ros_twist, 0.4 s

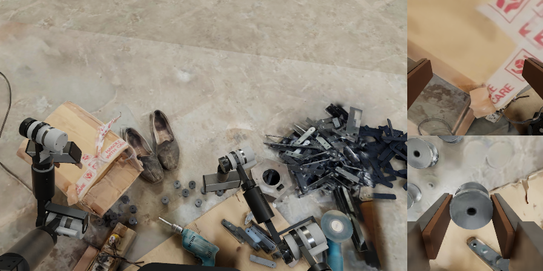R 512 -79 87, -1 0 -100, 22 -98 0, 30. L 491 470 335, 2 -2 -100, 2 -100 2, 74. Camera 79 -25 1445, 45 2 -89, 7 -100 1

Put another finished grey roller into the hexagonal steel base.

right_twist: {linear: {x: 0.060, y: -0.245, z: 0.089}, angular: {x: 0.01, y: -0.80, z: -0.50}}
right_gripper: {position: 0.020}
left_twist: {linear: {x: 0.000, y: 0.000, z: 0.000}, angular: {x: 0.00, y: 0.00, z: 0.00}}
left_gripper: {position: 0.074}
